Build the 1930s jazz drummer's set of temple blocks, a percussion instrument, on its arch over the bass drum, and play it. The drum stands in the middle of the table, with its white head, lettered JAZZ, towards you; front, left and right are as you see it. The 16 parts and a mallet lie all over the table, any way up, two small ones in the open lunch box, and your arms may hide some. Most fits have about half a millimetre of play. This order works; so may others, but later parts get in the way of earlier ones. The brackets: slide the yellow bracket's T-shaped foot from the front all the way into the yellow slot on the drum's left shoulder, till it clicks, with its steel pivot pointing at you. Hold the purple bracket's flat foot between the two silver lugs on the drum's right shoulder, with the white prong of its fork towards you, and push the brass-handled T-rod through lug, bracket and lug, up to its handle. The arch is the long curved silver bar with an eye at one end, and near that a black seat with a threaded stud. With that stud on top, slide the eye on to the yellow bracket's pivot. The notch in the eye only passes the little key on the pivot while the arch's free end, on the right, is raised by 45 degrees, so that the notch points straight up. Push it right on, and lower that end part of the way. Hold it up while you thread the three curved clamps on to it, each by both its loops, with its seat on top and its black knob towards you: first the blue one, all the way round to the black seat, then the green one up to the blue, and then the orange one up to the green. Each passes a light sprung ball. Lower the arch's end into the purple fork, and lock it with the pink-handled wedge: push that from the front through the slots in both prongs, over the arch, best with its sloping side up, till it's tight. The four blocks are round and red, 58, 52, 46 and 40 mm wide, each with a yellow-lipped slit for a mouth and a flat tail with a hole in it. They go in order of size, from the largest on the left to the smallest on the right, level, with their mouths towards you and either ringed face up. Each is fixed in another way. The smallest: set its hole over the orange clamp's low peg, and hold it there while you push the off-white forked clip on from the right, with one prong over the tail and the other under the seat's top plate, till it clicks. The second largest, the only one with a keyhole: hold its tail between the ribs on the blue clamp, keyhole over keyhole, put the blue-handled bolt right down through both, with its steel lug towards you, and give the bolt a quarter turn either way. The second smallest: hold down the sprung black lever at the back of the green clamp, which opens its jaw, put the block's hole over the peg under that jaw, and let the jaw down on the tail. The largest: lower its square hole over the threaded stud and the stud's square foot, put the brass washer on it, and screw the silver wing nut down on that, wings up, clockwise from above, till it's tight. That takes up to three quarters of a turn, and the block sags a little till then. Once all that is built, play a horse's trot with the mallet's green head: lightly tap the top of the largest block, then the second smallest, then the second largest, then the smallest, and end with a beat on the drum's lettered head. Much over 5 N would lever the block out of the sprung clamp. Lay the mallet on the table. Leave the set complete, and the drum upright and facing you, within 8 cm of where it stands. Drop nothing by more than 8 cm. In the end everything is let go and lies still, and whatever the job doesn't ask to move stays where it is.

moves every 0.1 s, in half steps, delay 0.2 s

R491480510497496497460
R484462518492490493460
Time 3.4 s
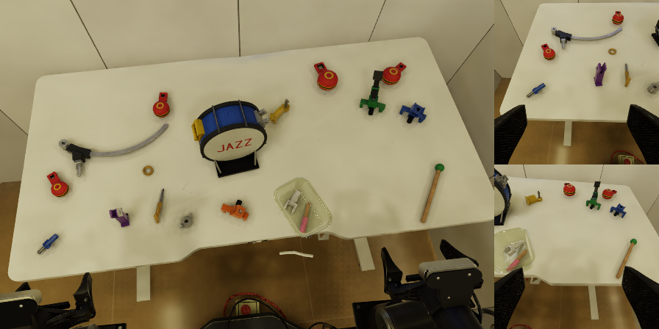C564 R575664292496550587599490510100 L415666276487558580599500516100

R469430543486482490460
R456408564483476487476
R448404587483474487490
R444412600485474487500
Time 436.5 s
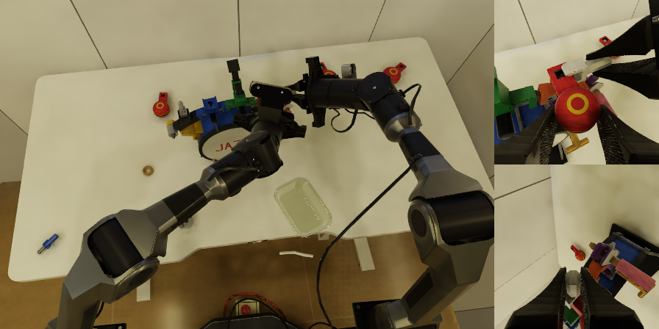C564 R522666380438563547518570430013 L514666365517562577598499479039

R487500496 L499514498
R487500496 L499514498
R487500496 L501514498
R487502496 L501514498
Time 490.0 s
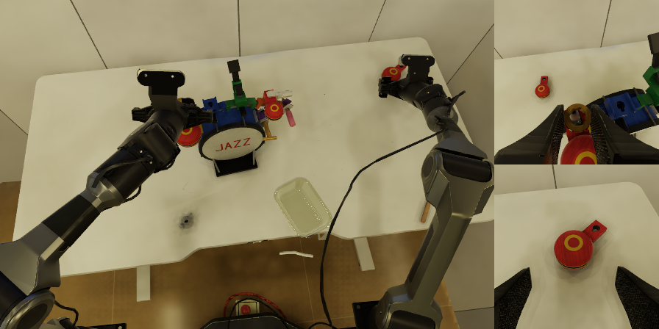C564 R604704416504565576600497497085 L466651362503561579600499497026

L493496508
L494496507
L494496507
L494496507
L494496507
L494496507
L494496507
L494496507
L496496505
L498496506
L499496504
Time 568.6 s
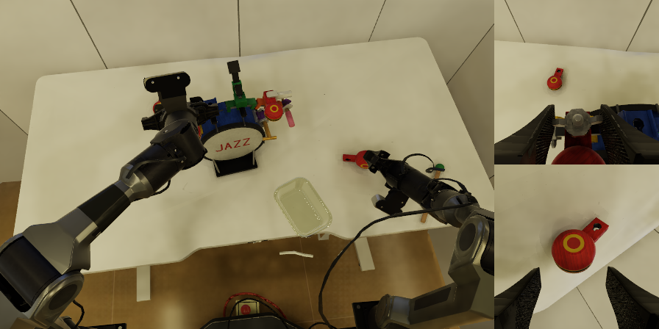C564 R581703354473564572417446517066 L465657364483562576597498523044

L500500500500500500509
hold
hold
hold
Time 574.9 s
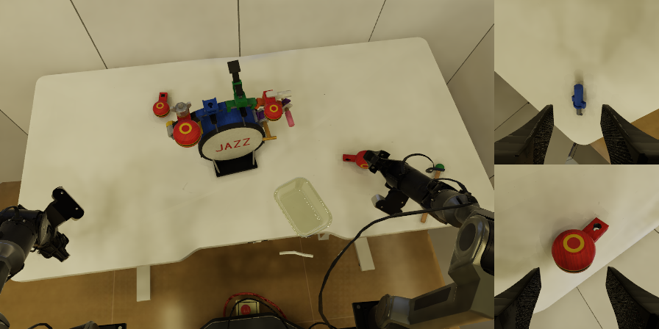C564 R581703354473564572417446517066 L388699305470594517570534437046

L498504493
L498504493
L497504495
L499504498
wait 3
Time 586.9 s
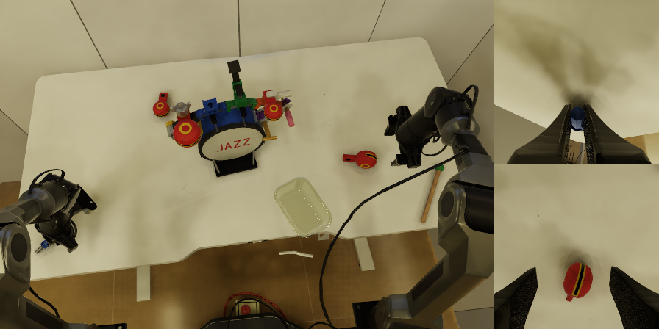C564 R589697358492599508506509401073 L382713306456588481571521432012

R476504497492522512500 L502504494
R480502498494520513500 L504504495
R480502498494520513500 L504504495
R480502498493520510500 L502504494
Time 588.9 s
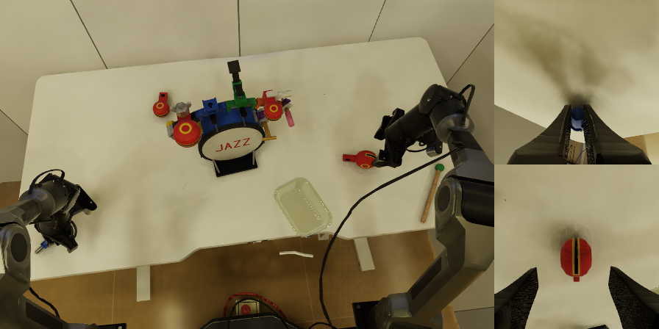C564 R580699357477597503477497403069 L382713306456588481571521432012

R484544504 L505426504
R489536503 L507428510
R493526504 L509436513
R495520503 L511446512
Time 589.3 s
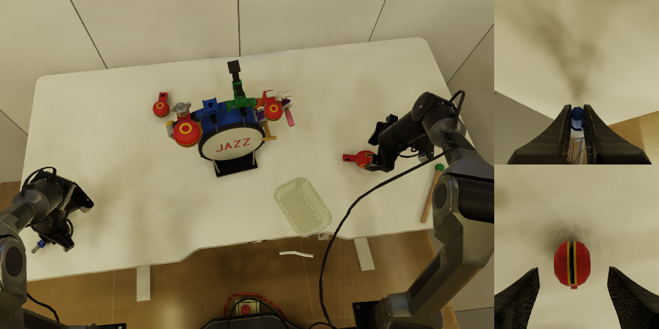C564 R578705357476597503475497403069 L383705306458588481571519433012

R495520503 L511454512
R495520503 L511460512
R495520503 L511464513
R496520501 L509466513
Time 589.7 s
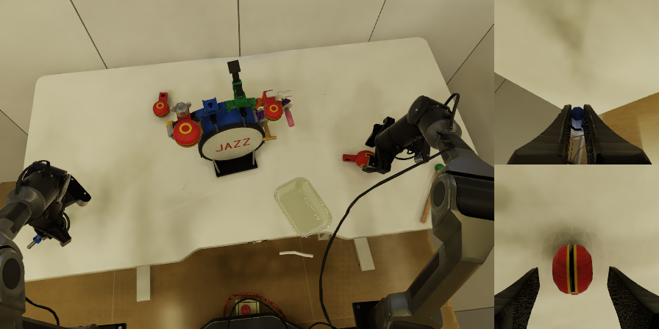C564 R577708357476597504475497403069 L384700307458588480572519433012

R496518501 L509468511
R496518501 L506474508
R495520503 L504478507
R498516501 L504480507
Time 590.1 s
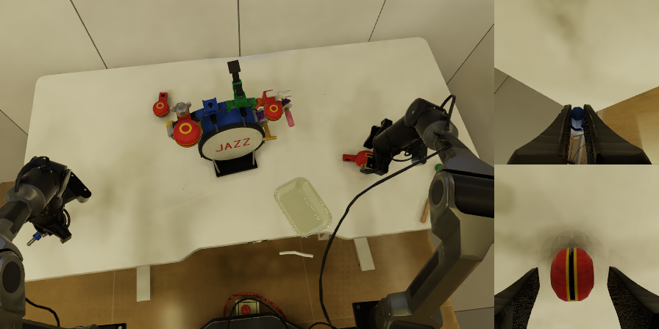C564 R576710357476597504475497403069 L385697308458588480572519433012

R498512501 L504482507
R498508499502496501460 L504482507
R498506499502496501460 L502482507
R498506499501496498460 L502482507
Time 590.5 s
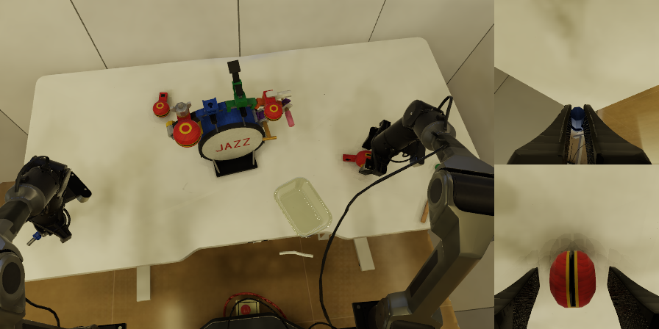C564 R576711358476597504475497403054 L385697308458588480572519433012

R500504500501498498462 L502482507
R499504502501498498462 L502482507
R499504502501498498462 L502482507
L502486507
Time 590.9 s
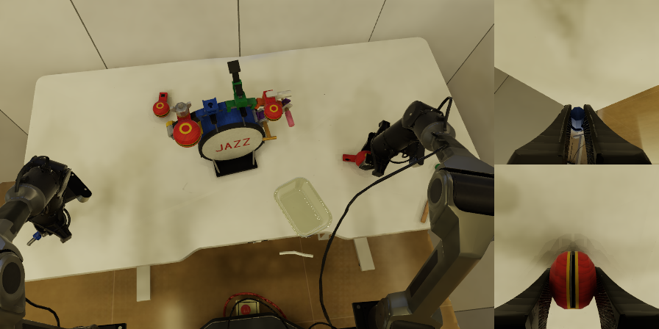C564 R576712358475597504476498403039 L385697308458588480572519433012

L503492503
L501496502
hold
hold
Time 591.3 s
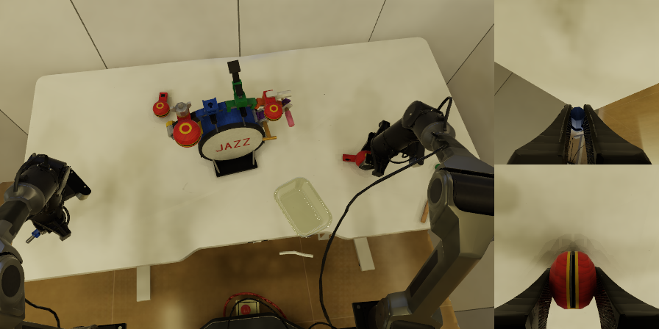C564 R576712358475597504476498403039 L386695308457588481572520433012

R499492502 L512488516507498498490
R499482502 L524480532514498496490
R499468502 L538468548523496492490
R501450504502496499490 L547462555528496489490
R503438505 L548460556529494487490
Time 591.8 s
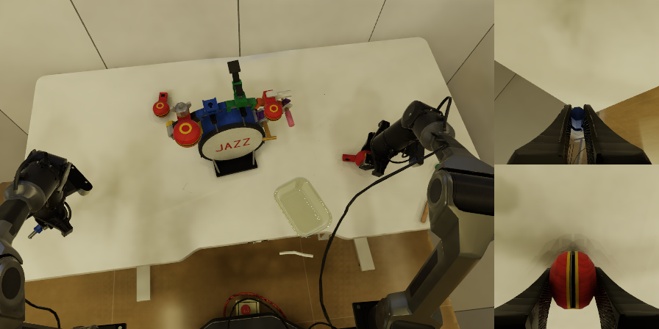C564 R576711358476597503476498403039 L389692313459590486572523434012

R507442512508490494490 L553458555529496487490
R510450517513486489490 L555456553529496486490
R511458520517482486490 L556454552529496486490
R514462525517478484490 L557450548527496485490
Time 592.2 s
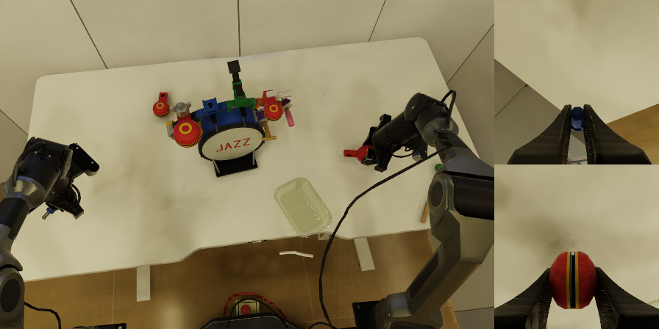C564 R576705359478597505480500402039 L397686322465594500574528439012

R516466532520476483490 L558448546528496483490
R515466534522474481490 L558446544526496482490
R517466534524474482490 L559444540526496481490
R517466536525474480490 L562442537526498481490
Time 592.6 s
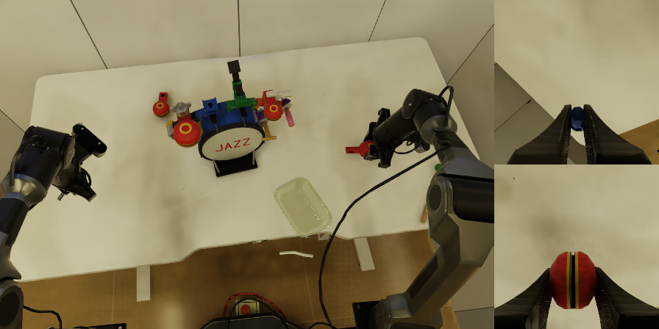C564 R577703361484598508493507401039 L406677330473595515578530444012

R519466537525474480490 L563442535525498480490
R519466535525476480490 L562440530525500480490
R521464535523476478490 L563438528523500479490
R524464534523478478490 L561436526523500478490
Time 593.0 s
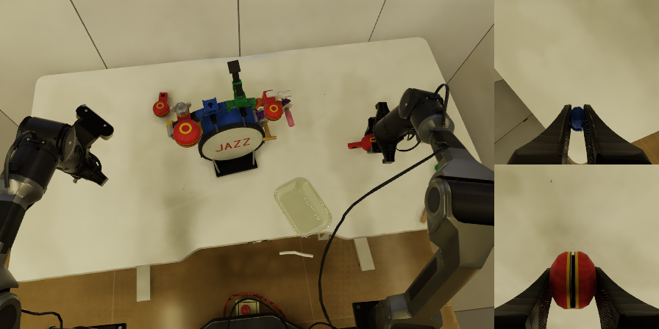C564 R579701366491598516508517402039 L416668336483595527580529448012

R522464531522478475490 L562434522523500478490
R522462531524476476490 L563432518523502478490
R521464529522476475490 L562432516521502477490
R519464526522476475490 L561430511521502477490
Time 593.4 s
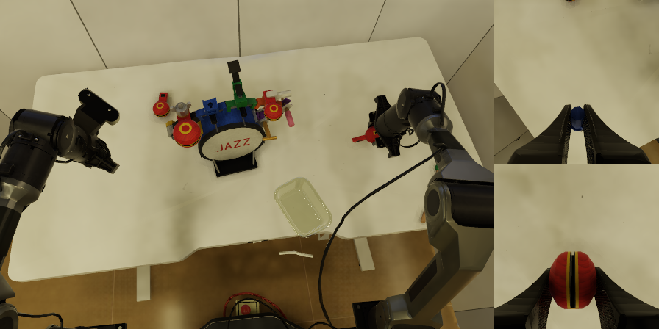C564 R581698371500597526522525406039 L426658340494592538583526450012

R518464526521478477490 L562430508519502476490
R515462527521478477490 L561428505520504475490
R514458529522476475490 L566432509520504473490
R512456531522474473490 L569436512520504473490
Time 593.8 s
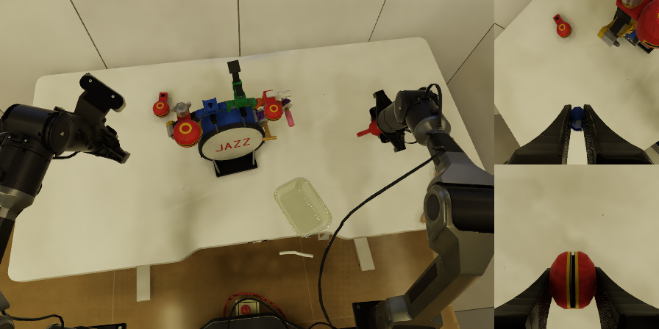C564 R583695375508593535536530412039 L436647341506588548584521450012

R511456526521476477490 L564446516518504474490
R507456525519476476490 L568460532520502473490
R505454526519476476490 L575472544521502471490
R505454526519476476490 L579482552521502471490
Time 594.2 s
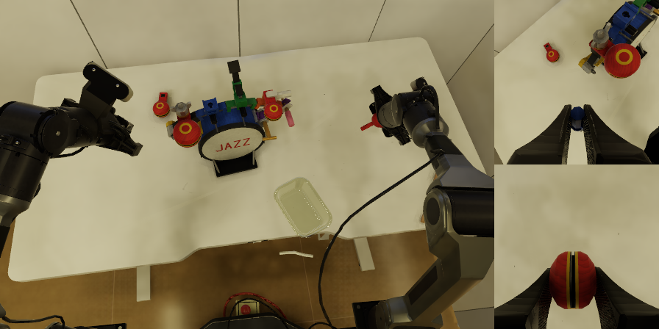C564 R584691379513589545551533420039 L447639342519582554585514449012

R503452526521476477490 L581490559519502470490
R501450525521474477490 L582494561519502470490
R499450525521474477490 L582494561517502470490
R494444527522470473490 L576494555517500471490
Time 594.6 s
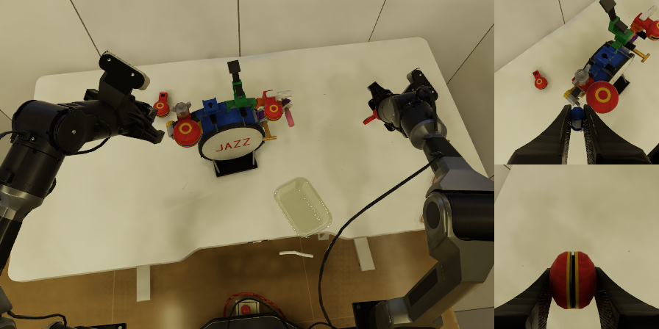C564 R584687382516583554564532430039 L459638349532573561585507448012

R489438530525468470490 L567494550516500473490
R485432531528464467490 L544492536512498481490
R481430530528462467490 L522496523508498488490
R476430526528462467490 L510498515504498495490
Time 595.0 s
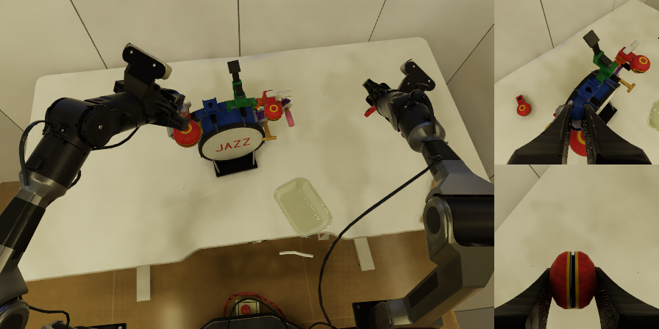C564 R582681387517574565579529446039 L470637356541563565585500447012

R472430525526462468490 L507500512
R467430522526462468490 L505500512
R461432518526462468490 L504498509
R458432515528460468490 L503498511
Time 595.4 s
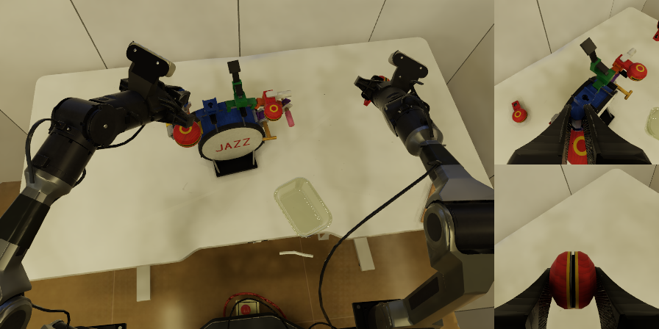C564 R577673391513564576592520467039 L471638357542563565585499447012

R455432512528460468490 L503498511
R454432509528460468490 L503498511
R450432506528462468490 L504498509
R449430502528462468490 L503498511
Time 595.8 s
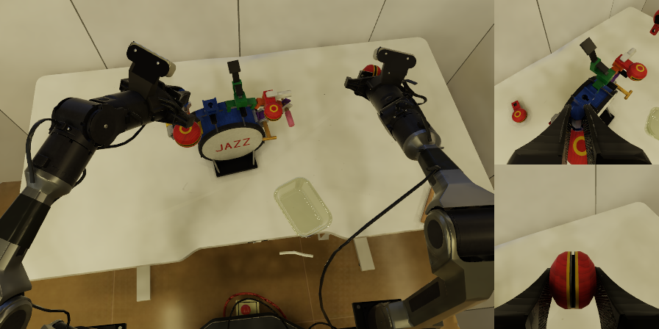C564 R569666393505553585599507490039 L471638357542563565585499447012

R450430500530464469490 L504498509
R451430496530464467490 L504498509
R450430494532466468490 L504496509
R450430492535466466490 L502496509
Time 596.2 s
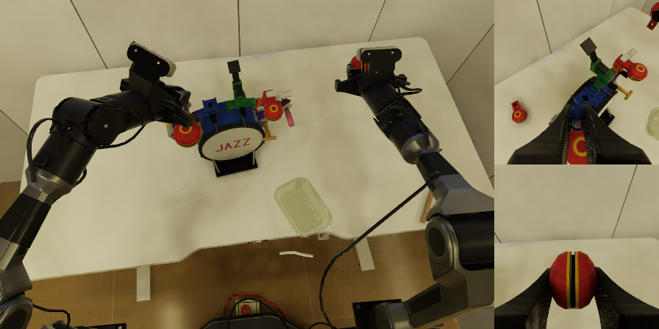C564 R561659393494542590599491511039 L471638357542563566585499447012

R451428490536468469490 L502496507
R450428486536470471490 L502496507
R449426483536470471490 L502496507
R446428478536470471490 L502496507
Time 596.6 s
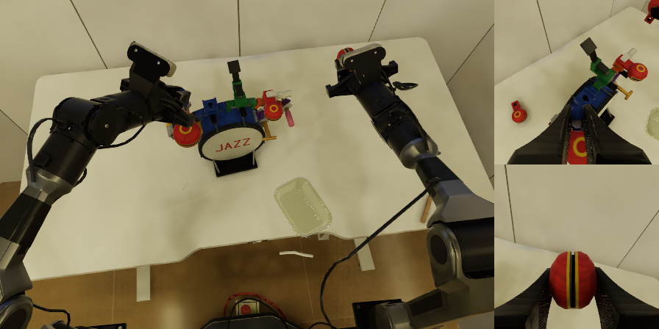C564 R552652392482530594592471527039 L471638357542563565585499447012

R445432476536468471490 L502496507
R442436471536468471490 L502496507
R441438466536466471490 L503500505
R439442459536466471490
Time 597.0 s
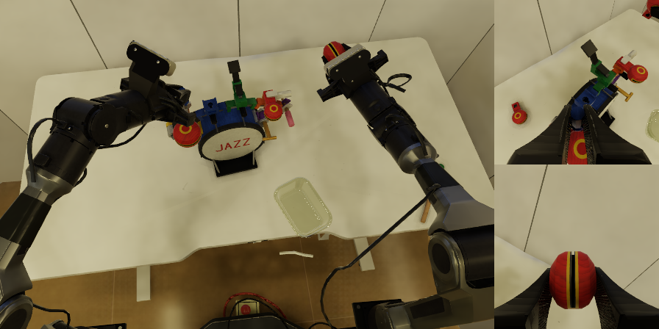C564 R543645389469520593580453536039 L471637358542562566585499447012

R440444456537466473490
R437448451534466475490
R438450449534466475490
R439454445534466475490
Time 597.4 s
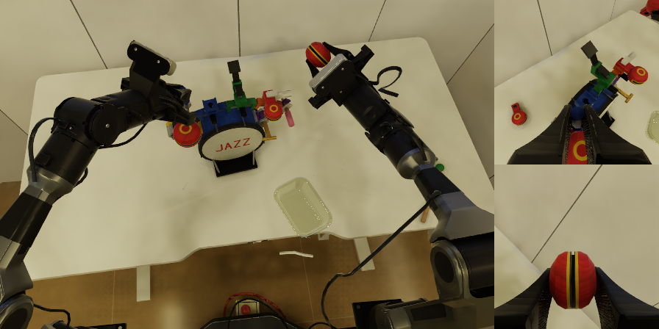C564 R532640383454511588563435541039 L471637358542562566585499447012

R440456441534464475490
R441462437534464476490
R442466433534464476490
R444470428533464478490
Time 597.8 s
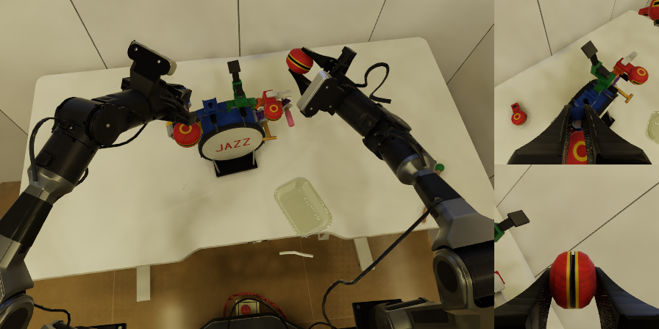C564 R522636375438506578544420541039 L471638358542562566585498447012

R444472426533462478490
R449476425533464480490
R457480431530468482490
R468482445525474486490
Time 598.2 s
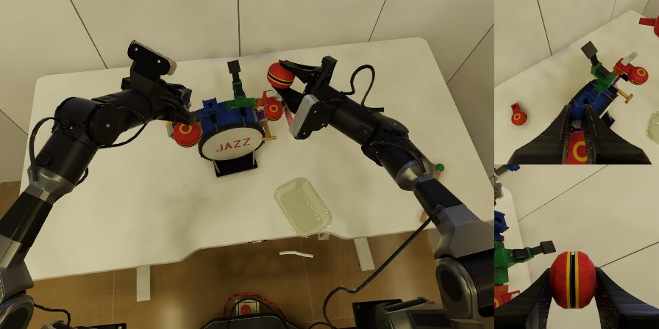C564 R512635364423503564525410535039 L471637358542562567585498447012

R471490463521480492490
R473496478518484495490
R475498485515488498490
R479502492511490499490
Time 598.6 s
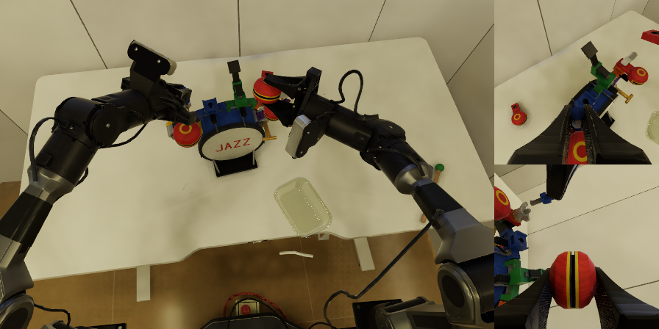C564 R506635356415503553514405527039 L471637358542562567585498447012

R484504497508494500490
R487502501508494500490
R487500501508494502490
R488498499508494502490
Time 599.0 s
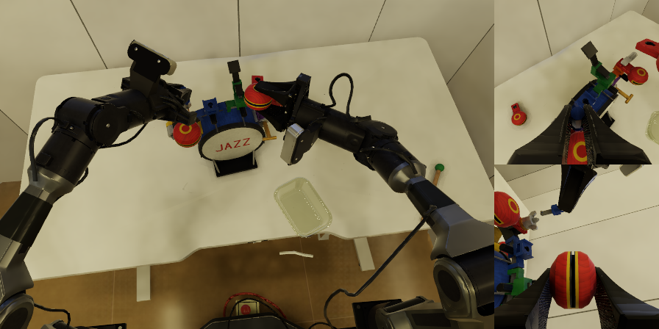C564 R503637355412502548510403523039 L471637358542562567585498447012

R490494499508496502490
R494490500505498504490
R497488503
R501488504
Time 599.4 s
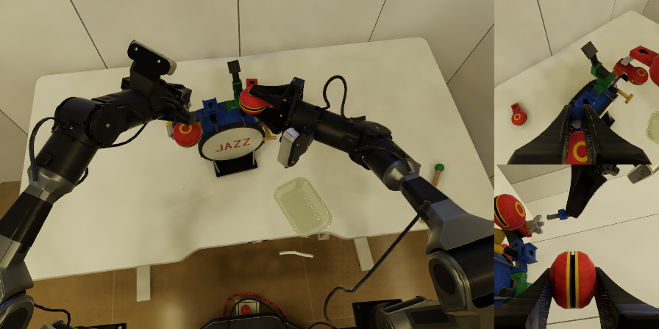C564 R501639354411502546508403521039 L471637358542562567585498447012

R501488502
R503486503
R503486503
R503486503
R503486503
R503486503
R501488502
R501490502
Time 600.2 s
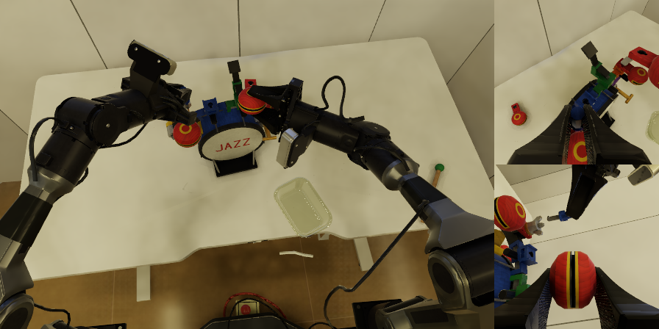C564 R500638354411501545509403521039 L471637358542562567585499447012

R499492502
R499492502
R501492502
R501494502
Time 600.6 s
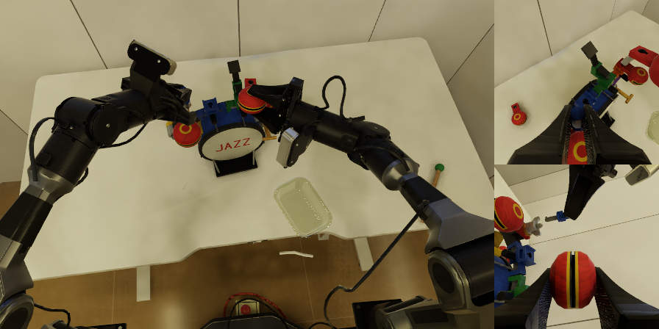C564 R500638354411500545510403521039 L471637358542562567585499447012

R501494502
R499494502
R499494502
R499494502
R501494502
R501494502
R501494502
R499494502
R499494502
R499494502
R476512504509492498490
R454530508518484497490
R437546509524480495490
R455532504518486497490
R460528503515486498490
R462524503515486498490
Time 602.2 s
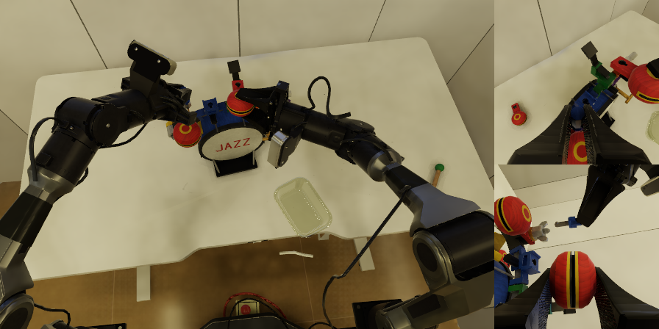C564 R493645356407499537506401513039 L471637358542562567585499447012

R460524503515486498490
R464524502513488498490
R471518500513490499490
R477512500510492501490
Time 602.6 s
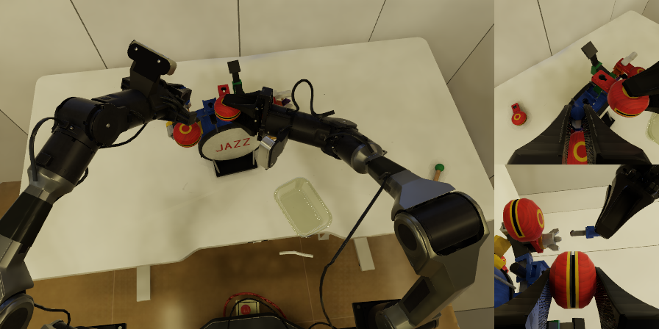C564 R487649357405498530504400506039 L471637358542562567585499447012

R482510499508494500490
R485510500506496500490
R487510501504496499490
R487510501504496499490
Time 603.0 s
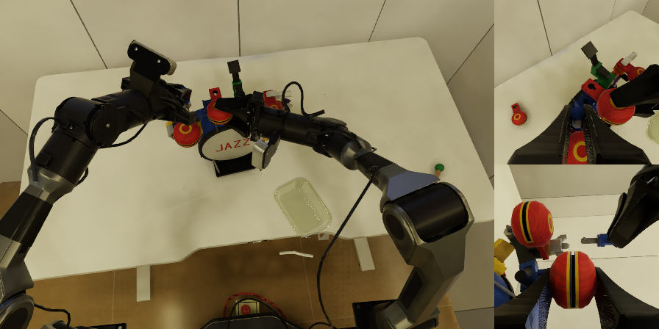C564 R483652357404497527503400502039 L471637358542562567585499447012

R487510501504496501490
R490506497
R494502498
hold
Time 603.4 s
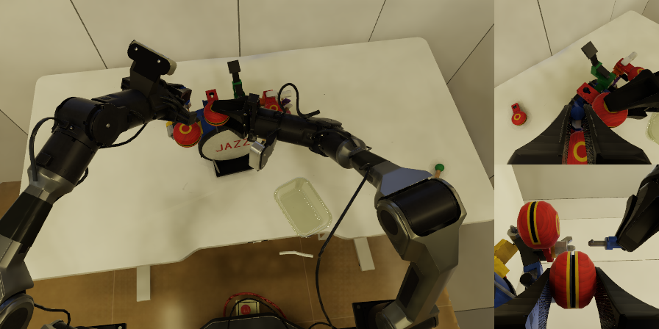C564 R482655357403497525503400501039 L471637358542562567585499447012

R499496498
R499496498
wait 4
R497504495504500499490
R498508493506500500490
R498510493
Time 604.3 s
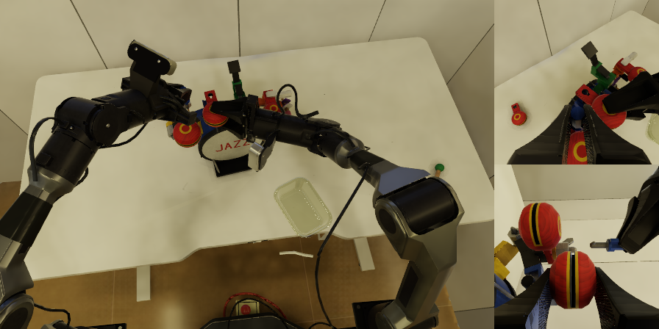C564 R481654357403496525504400499039 L471637358542562567585499447012

R498518491504502499490
R498524491503502497490
R500524492
R502518494
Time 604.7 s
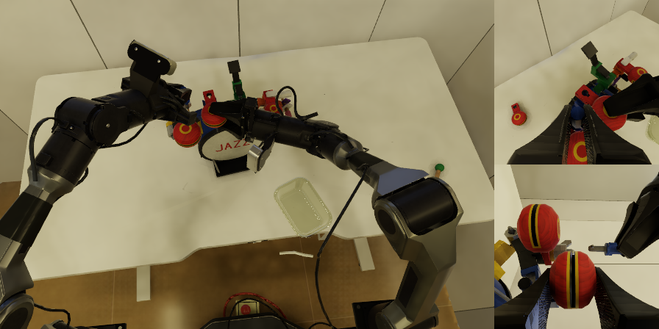C564 R481655356403495525504400494039 L471637358542562567585499447012

R501516496
R501514496
R501514498
R501514496
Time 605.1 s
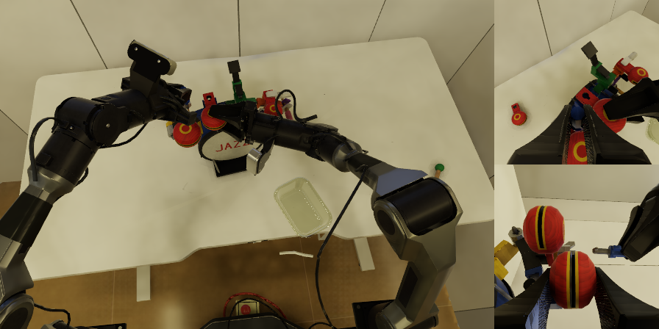C564 R481655356403495525503400493039 L471637358542562567585499447012

R501512496
R501512496
R501512496
R501512496
R502512499
R502510499
R501508498
R500506500
R500506500
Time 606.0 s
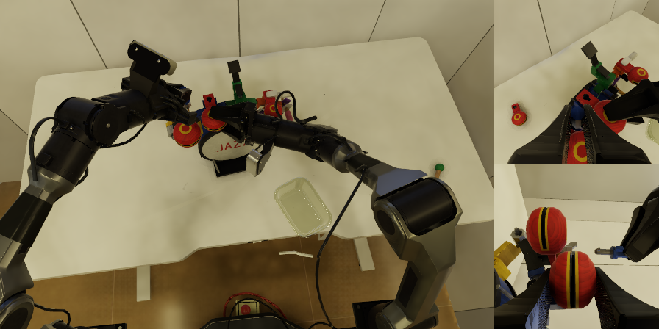C564 R481657355403496525503400494039 L471637358542562567585499447012

R500506500
R502504501
R500504500
R500504500
R500504500
R502504501
R502504501
R500504500
R500504500
R500504500
R500504500
R502508501
R502512501500502500490
R502514501
R500512500500504500490
R501510498
R501510498
R500508500
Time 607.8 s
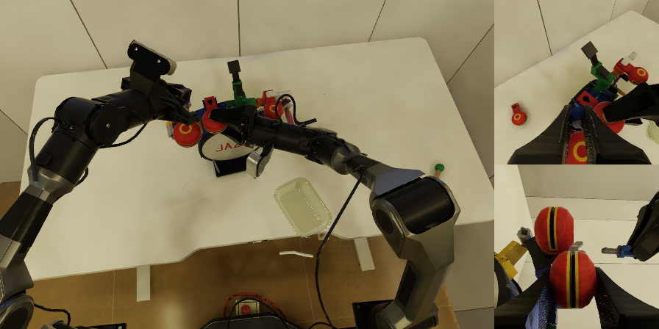C564 R481659355404496527503400495039 L471637358542562567585499447012

R500506500
R500506500
R500506500
R500506500
